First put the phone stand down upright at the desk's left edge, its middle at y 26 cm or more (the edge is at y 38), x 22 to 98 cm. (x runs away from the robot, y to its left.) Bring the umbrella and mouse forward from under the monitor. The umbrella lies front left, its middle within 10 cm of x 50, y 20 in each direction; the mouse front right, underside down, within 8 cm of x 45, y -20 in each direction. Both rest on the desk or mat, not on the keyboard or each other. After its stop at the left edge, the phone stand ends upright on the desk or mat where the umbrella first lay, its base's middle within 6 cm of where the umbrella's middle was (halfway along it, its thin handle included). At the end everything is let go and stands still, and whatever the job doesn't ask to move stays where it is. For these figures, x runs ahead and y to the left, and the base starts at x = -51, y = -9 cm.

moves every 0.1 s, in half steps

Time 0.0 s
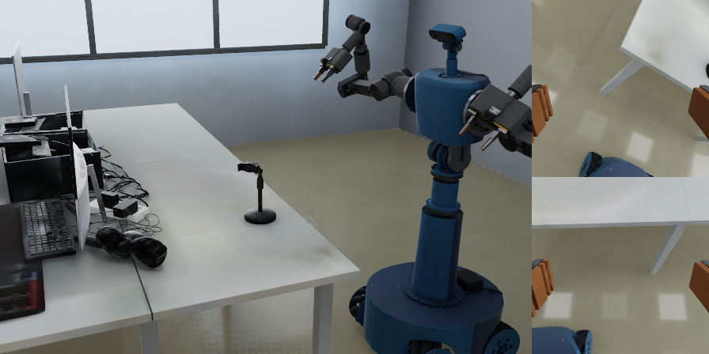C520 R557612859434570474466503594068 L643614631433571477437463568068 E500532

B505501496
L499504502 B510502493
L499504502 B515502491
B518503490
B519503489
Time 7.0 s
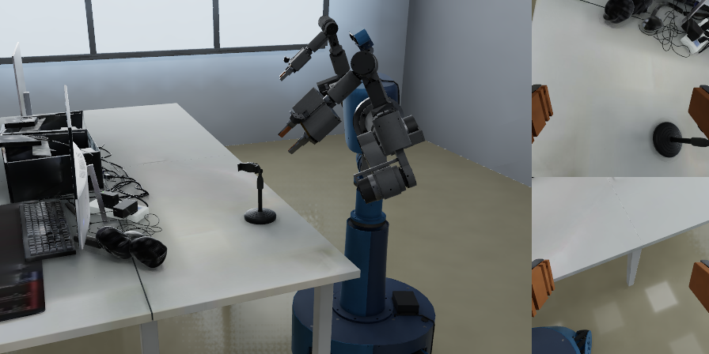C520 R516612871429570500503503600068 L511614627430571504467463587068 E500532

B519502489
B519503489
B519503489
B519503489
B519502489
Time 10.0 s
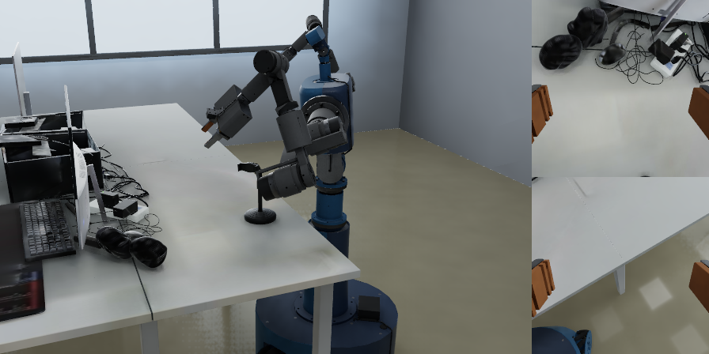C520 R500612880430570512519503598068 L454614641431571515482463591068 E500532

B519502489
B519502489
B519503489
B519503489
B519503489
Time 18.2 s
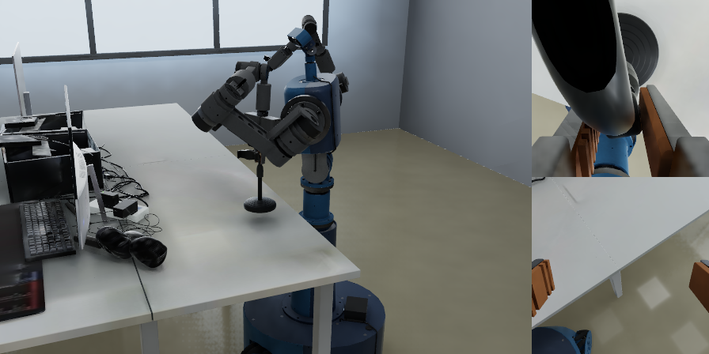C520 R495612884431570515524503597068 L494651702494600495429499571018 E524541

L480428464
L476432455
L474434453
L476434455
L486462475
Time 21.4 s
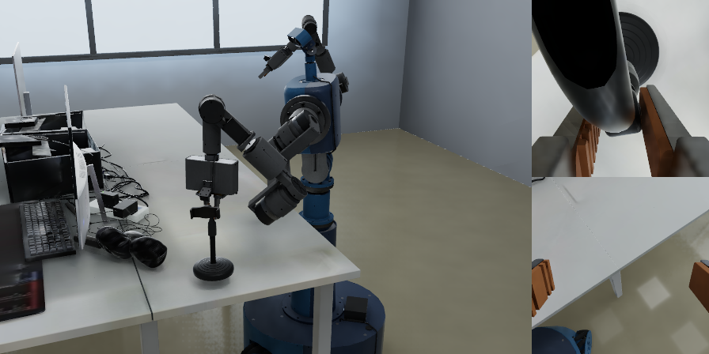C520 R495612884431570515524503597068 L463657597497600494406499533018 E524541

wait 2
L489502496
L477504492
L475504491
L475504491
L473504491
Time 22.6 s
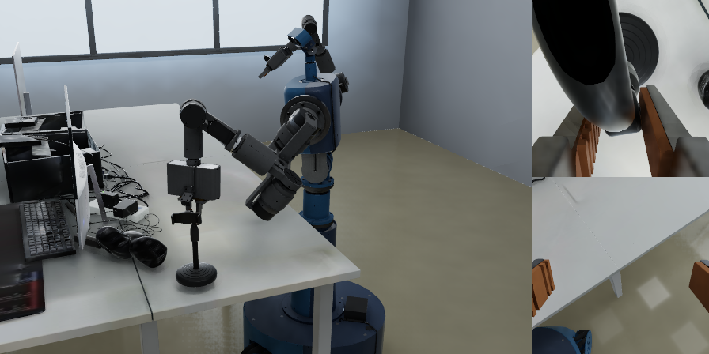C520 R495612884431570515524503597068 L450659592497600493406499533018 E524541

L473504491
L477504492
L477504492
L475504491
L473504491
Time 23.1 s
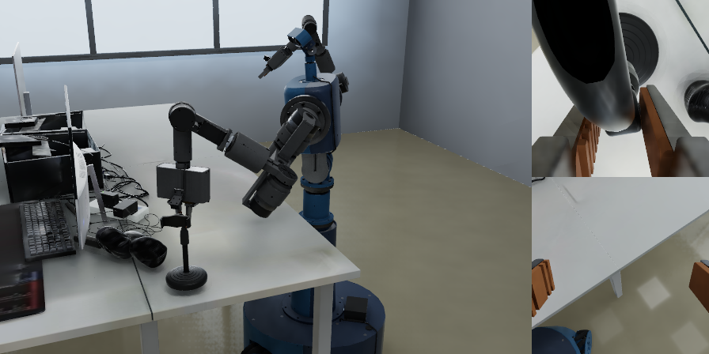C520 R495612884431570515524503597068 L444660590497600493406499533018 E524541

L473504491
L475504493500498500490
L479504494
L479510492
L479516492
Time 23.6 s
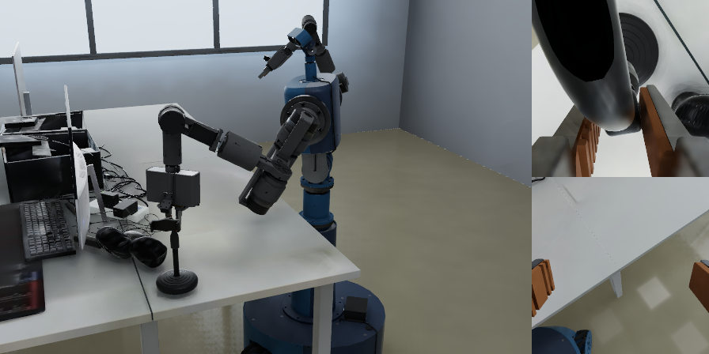C520 R495612884431570515524503597068 L438662588497600493405499532018 E524541

L481518494
L481518494
L485512495
L494504499500500500540
L500500500500500500540
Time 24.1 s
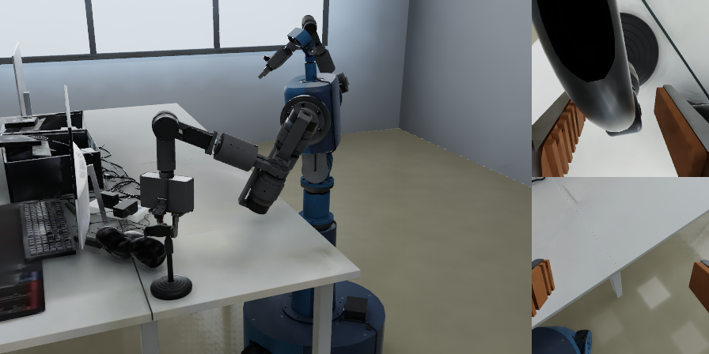C520 R495612884431570515524503597068 L434665587497600493405499532045 E524541

L500500500500500500535
L500500500500500500512
hold
hold
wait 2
L500454502
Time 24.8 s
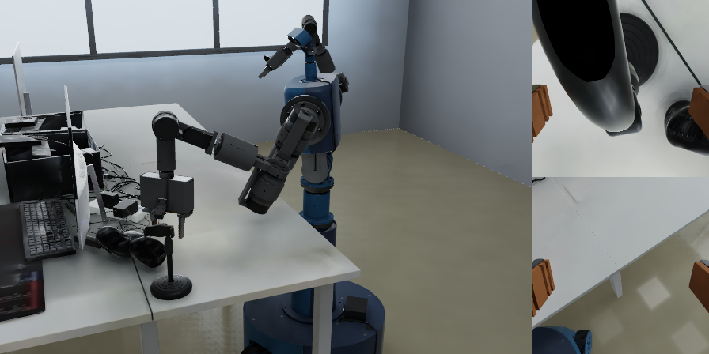C520 R495612884431570515524503597068 L435663587497600494405499532069 E524541

L501410506
L501394508
L501394508
L499440506499464504500
L498484502501428506500
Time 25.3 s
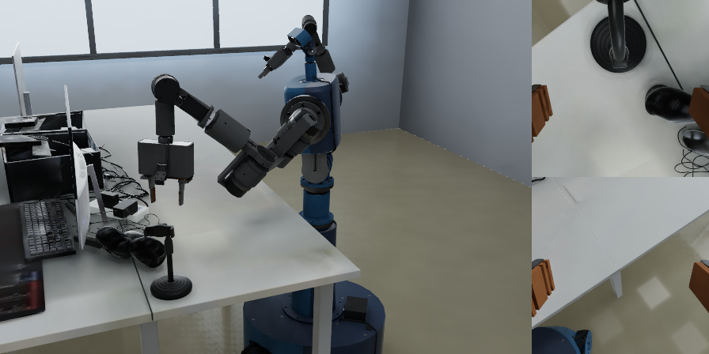C520 R495612884431570515524503597068 L435642588497600493401498513069 E524541

L500498500503422507500
L500500500501422504500
L500500500501420504500
L500500500501420504500
L500500500503422507500
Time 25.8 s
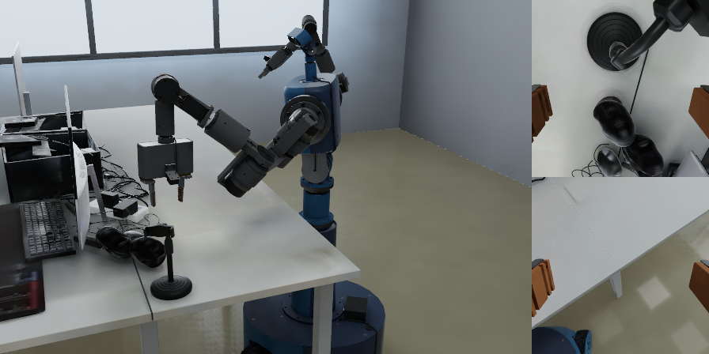C520 R495612884431570515524503597068 L435642588497600493421493439069 E524541

L500500500503422507500
L500500500501420504500
L500500500501420504500
L500500500501456504500
L500500500500494500500
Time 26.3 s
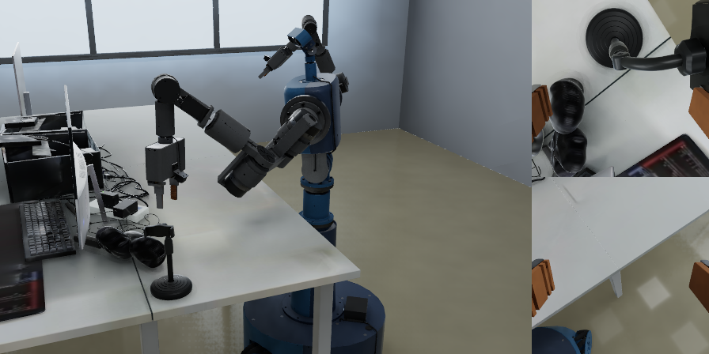C520 R495612884431570515524503597068 L435642588497600493468492405069 E524541

hold
hold
hold
hold
L482504511498500502500
L435520543489498504500
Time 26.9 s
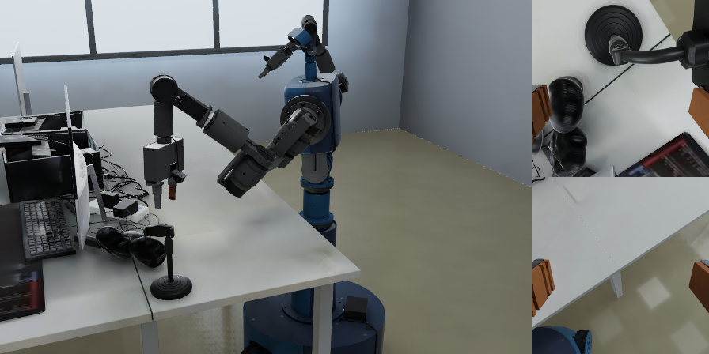C520 R495612884431570515524503597068 L431644590497600491469490405069 E524541

L388550589485500505500
L369590638487506504500
L385624670496508501500
L424630667502506498500
L464592615505504497500
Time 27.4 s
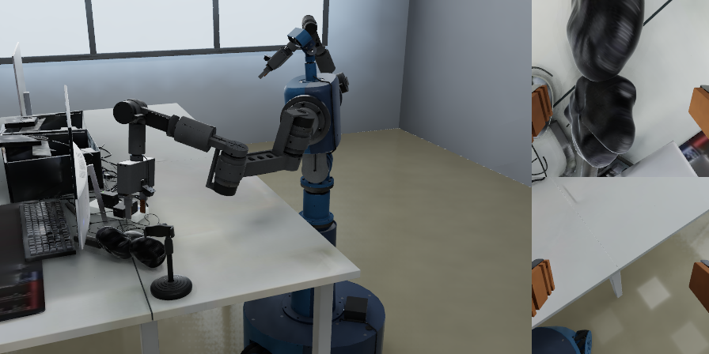C520 R496612884431570516525503597068 L405669626494599486467484407069 E524541

L491538549
L501508508
hold
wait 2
L499512496
L499524494
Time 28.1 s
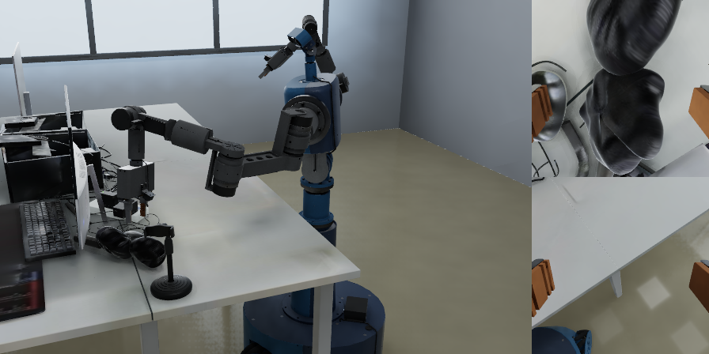C520 R496612884431570516525503597068 L404673630494599486466485407069 E524541

L499528492
L499526492
L499526492
L499528492
L499524492
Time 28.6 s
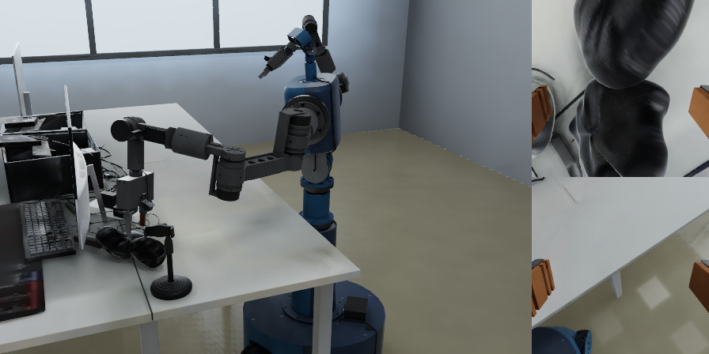C520 R496612884431570516525503597068 L403680628495599487466485407069 E524541

L499522494
L499526496
L501528496
L501528494
L499528494
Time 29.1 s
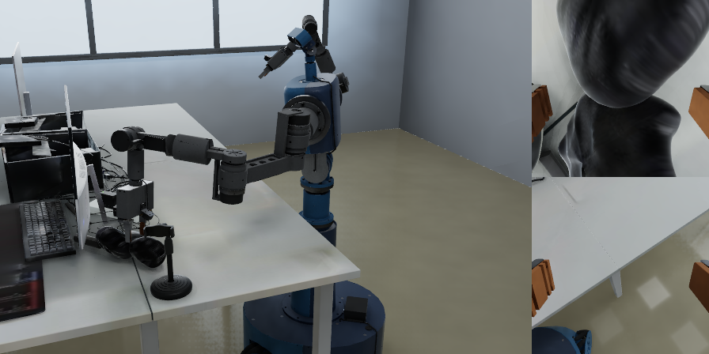C520 R496612884431570516525503597068 L403687627495599487466485407069 E524541

L499528496
L499528496
L501528496
L501528496
L499528496
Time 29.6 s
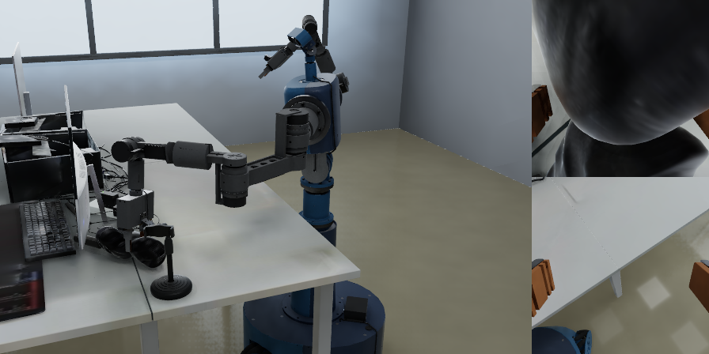C520 R496612884431570516525503597068 L403695626494599486466485407069 E524541

L501516496500500500460
L501504496500502500460
L500500498500500500460
L500500500500500500460
L500500500500500500460
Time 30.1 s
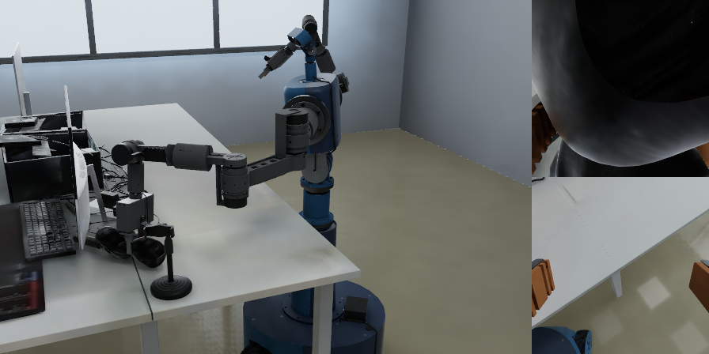C520 R496612884431570516525503597068 L402696625495599486465485407054 E524541

L500500498500500500460
L525484509
L550470517
L543476512
L529486507
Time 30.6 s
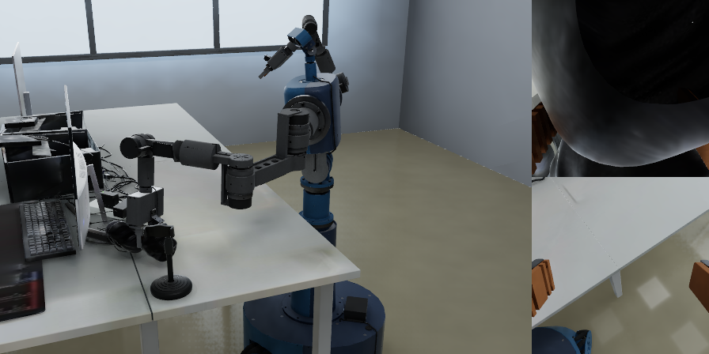C520 R496612884431570516525503597068 L410692628495599486465485407054 E524541

L525488507
L525488507
L523490506
L513494504
L523476508
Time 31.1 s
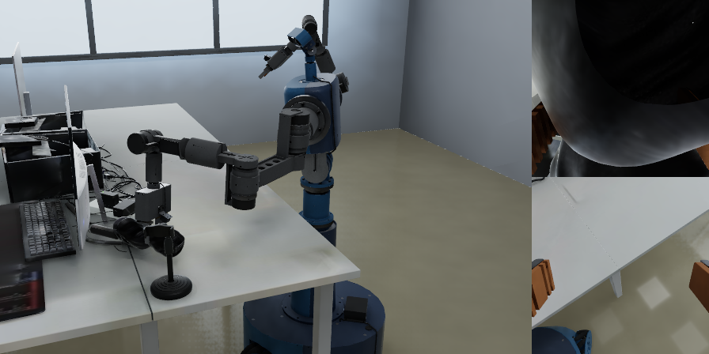C520 R496612884431570516525503597068 L416689630495599486465485407054 E524541

L540456513
L546448514
L544448514
L523470508
L504492501
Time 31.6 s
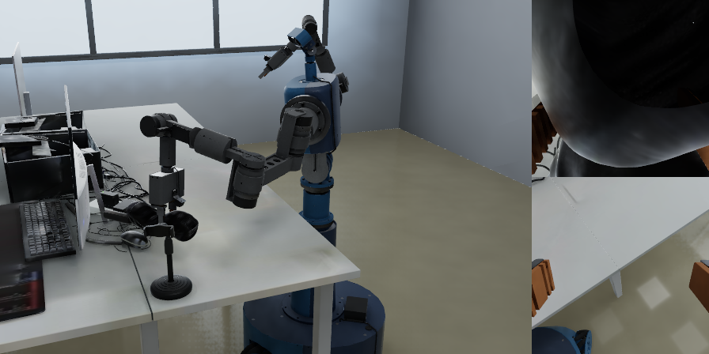C520 R496612884431570516525503597068 L425679633495599486465485407054 E524541

hold
hold
L503500496
L509500483500506500490
L521500465500512500490
L531502451500514500490
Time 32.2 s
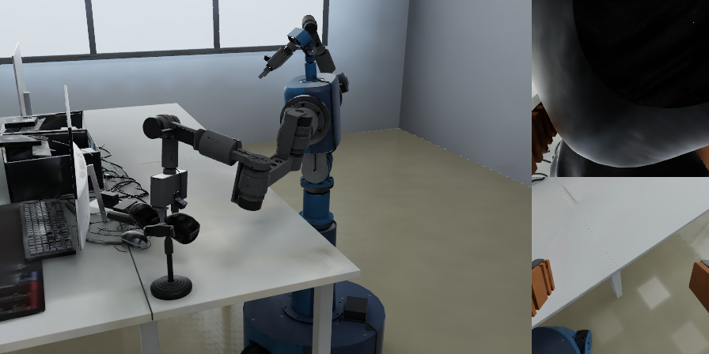C520 R496612884431570516525503597068 L428679628494599487459486410054 E524541

L539502442500518500490
L548504439500522500490
L558506439502524500490
L563508442502524500490
L566510449500524500490
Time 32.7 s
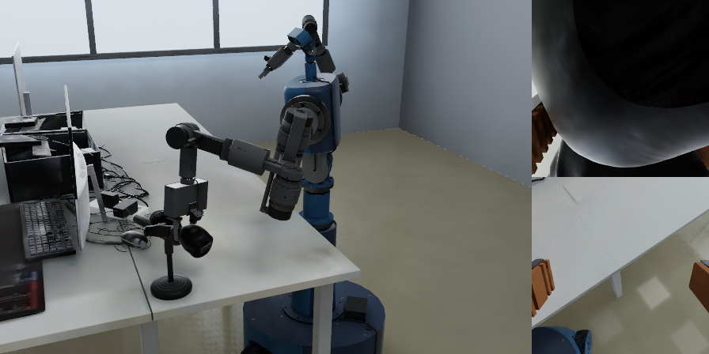C520 R496612884431570516525503597068 L443680613491599489439486422053 E524541

L564512459500524500490
L563512469500520500490
L557512476500518500490
L546510482500516502490
L534508490500512502490
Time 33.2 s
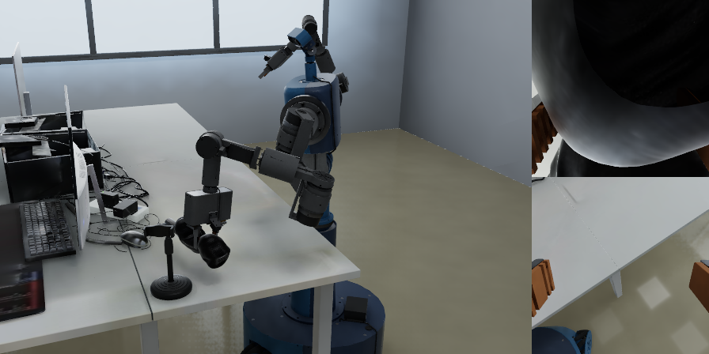C520 R496612884431570516525503597068 L457683606489599490426485435053 E524541

L519506495500506500490
L507502497
hold
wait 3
L500512500
L500524500
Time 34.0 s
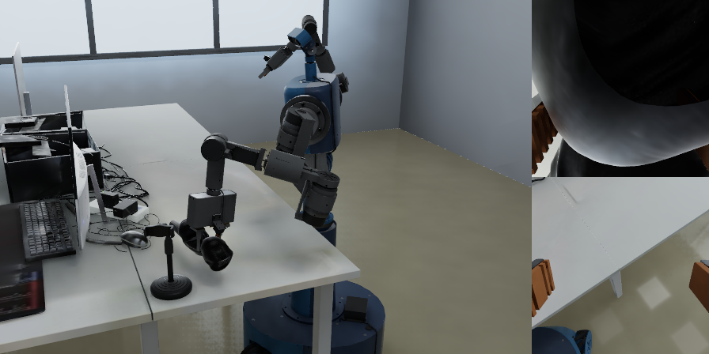C520 R495612884431570515525503597068 L458685606488599490424485436053 E524541

L502528500
L502528500
L500518500
L500518500
L500524500
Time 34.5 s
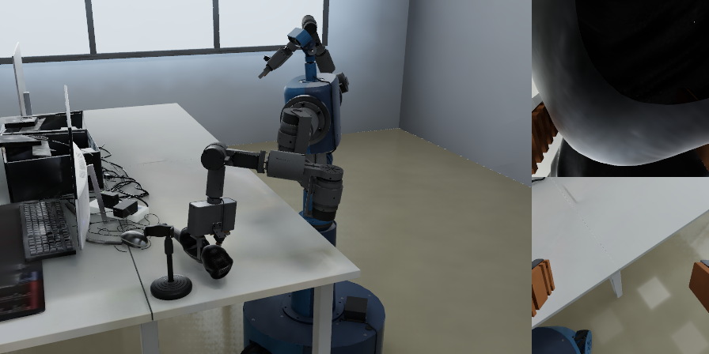C520 R495612884431570515525503597068 L458691606488599490424485436053 E524541

L500528498
L500528498
L502518500
L502506500500500500516
L500500500500500500516
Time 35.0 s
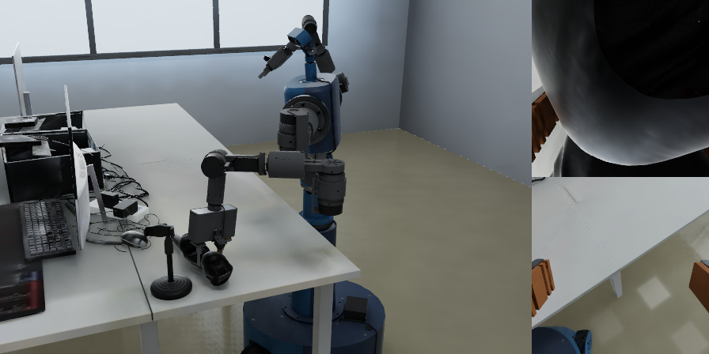C520 R495612884431570515525503597068 L459696606488599490424485437065 E524541

L500500500500500500510
hold
hold
hold
L504468503
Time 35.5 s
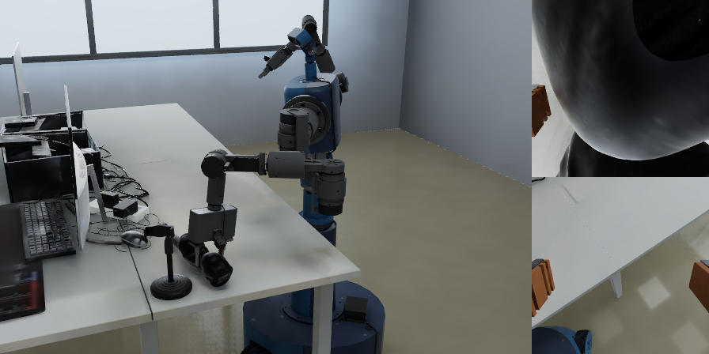C520 R495612884431570515525503597068 L459695606489599490424485436070 E524541

L507434505
L505424507
L505424507
L507424507
L507424507
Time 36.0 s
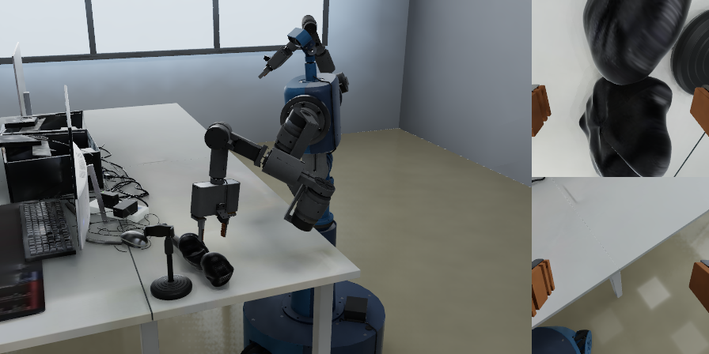C520 R495612884431570515524503597068 L461675608489599491425486436070 E524541

L501456504
L498488502
hold
hold
L494500501
L475496504504504501500
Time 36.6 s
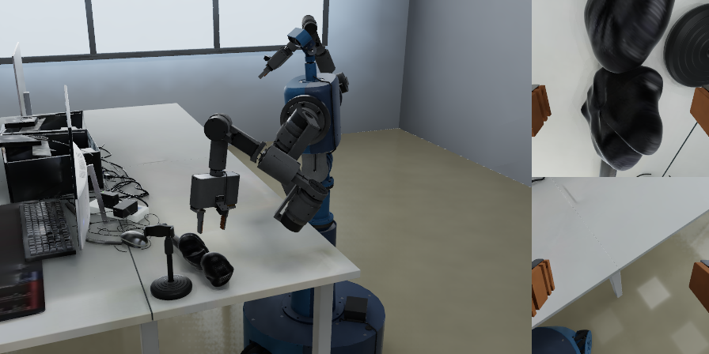C520 R495612884431570516525503597068 L460671608488599491424485437070 E524541

L449494511506506503500
L425492521507506505500
L405494531509508506500
L392498547511510504500
L382504566513508504500
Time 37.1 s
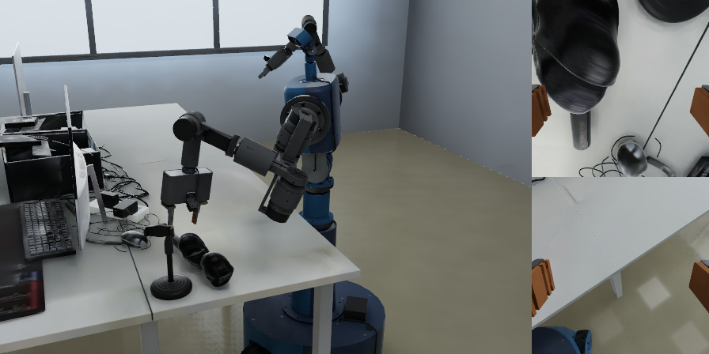C520 R495612884431570515524503597068 L436670616483599501421487440070 E524541

L379512583515508505500
L383522596518506503500
L391530606520504502500
L403536608518504501500
L418538605516502499500
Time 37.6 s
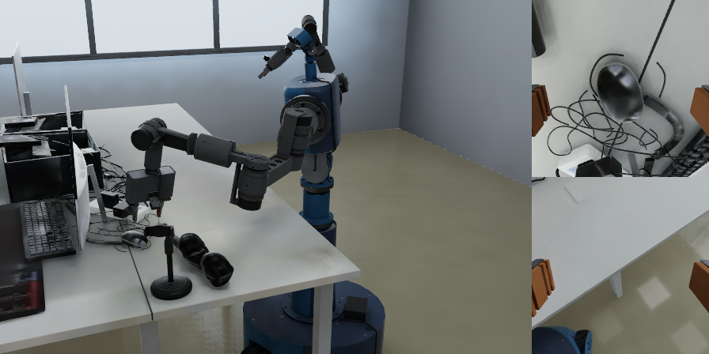C520 R495612884431570515524503597068 L407677642481597518419495442070 E524541

L436534592514500499500
L456528571512498500500
L476518542506500501500
L491508517
L497502504
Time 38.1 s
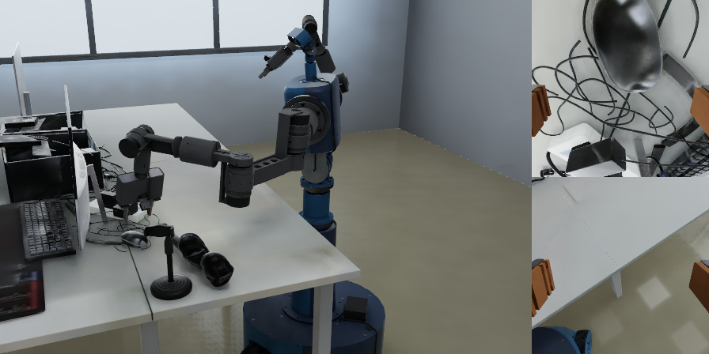C520 R496612884431570516525503597068 L399682655481595524419499441070 E524541

hold
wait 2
L498510502500492500500
L496522501500484498500
L496528501500484500500
L496524501500488500500
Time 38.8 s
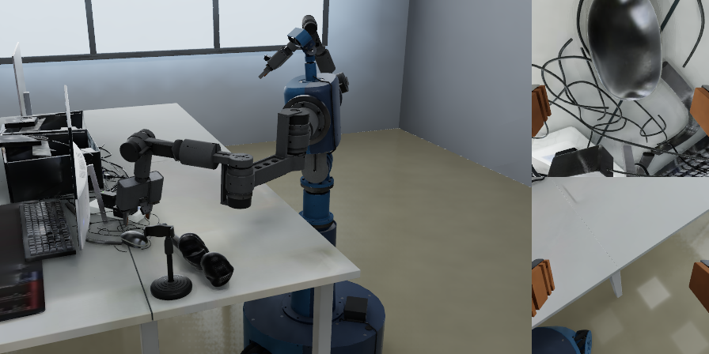C520 R496612884431570516525503597068 L398686655479595523425499433070 E524541

L498522502500488500500
L496526501500486500500
L496528501500484500500
L496522501500486500500
L495522503500494500500
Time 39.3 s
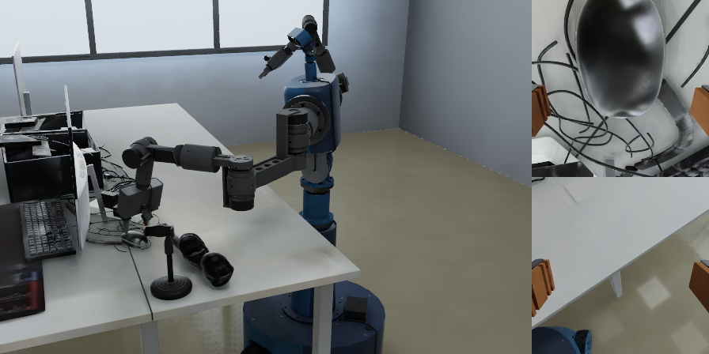C520 R496612884431570516525503597068 L397692655476595520434499425070 E524541

L493526505500496500500
L495528505
L495524503500496500500
L495524505
L495526507
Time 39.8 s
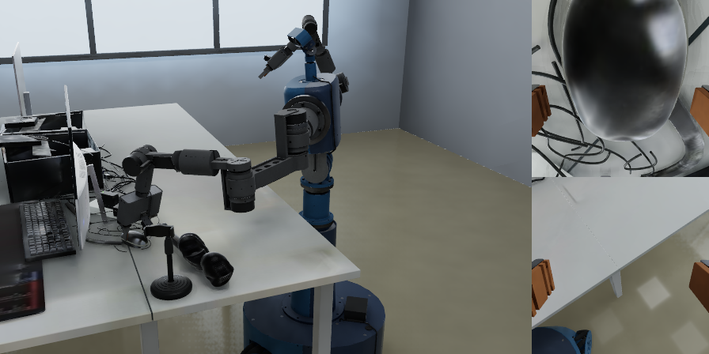C520 R496612884431570516525503597068 L395699657476595519436499423070 E524541

L493528505
L493524505
L497512504500500500460
L500504502500500500460
L500502500500500500460
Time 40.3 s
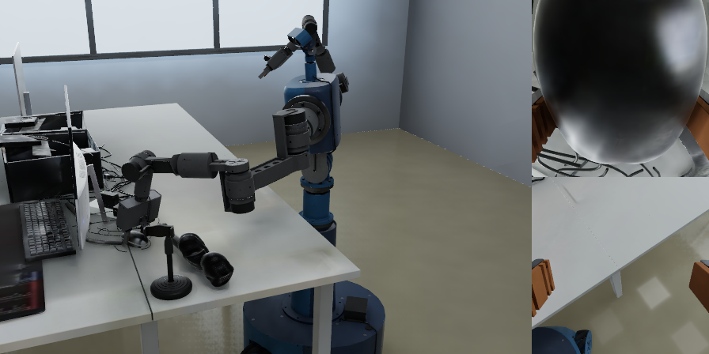C520 R495612884431570516525503597068 L394703658475595519437500422058 E524541

L500500500500500500460
L500500500500500500460
L502472500
L504446503
L512440514
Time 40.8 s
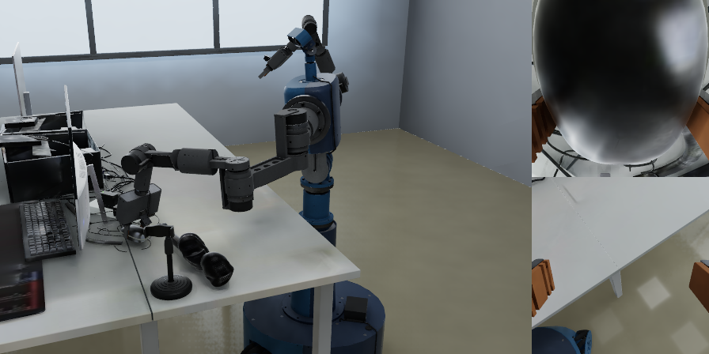C520 R495612884431570516525503597068 L395696658476595519437499422058 E524541

L520444526
L511468516
L501492504
hold
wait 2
L511504530500514500490
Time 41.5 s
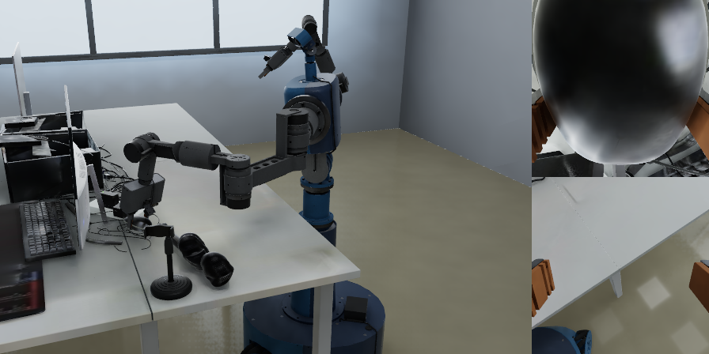C520 R495612884431570515525503597068 L397691662476595520435499424058 E524541

L544512606498548500490
L592520684496586497490
L640522723498610498490
L668520712502612498490
L663516664502596498490
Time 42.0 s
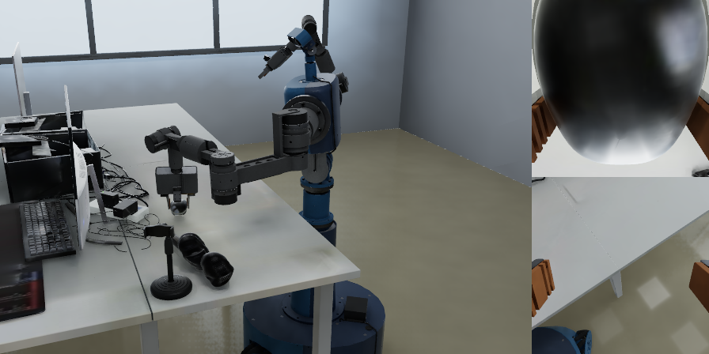C520 R495612884431570515524503597068 L428696709498595530400499498058 E524541

L612508598502562500490
L544502537502524500490
L507500505
hold
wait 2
L502512500
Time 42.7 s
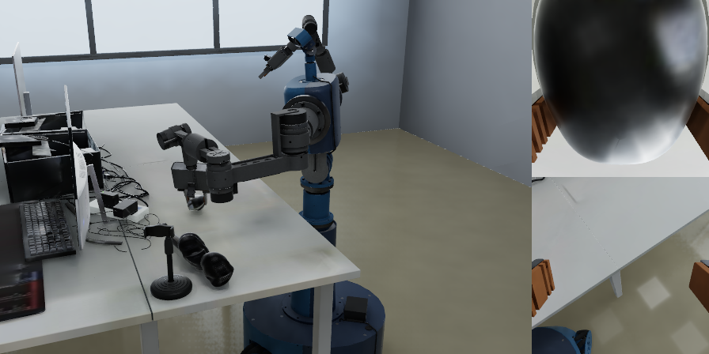C520 R496612884431570516525503597068 L438697718504595530401499517058 E524541

L502524500
L500528500
L500528500
L500522500
L500510500500498500514
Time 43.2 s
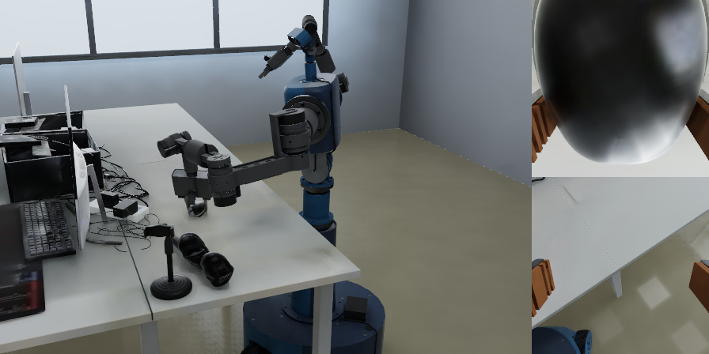C520 R496612884431570516525503597068 L438703718504595530401499517059 E524541

L500502500500498500512
L500500498500500500507
hold
hold
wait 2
L498458487
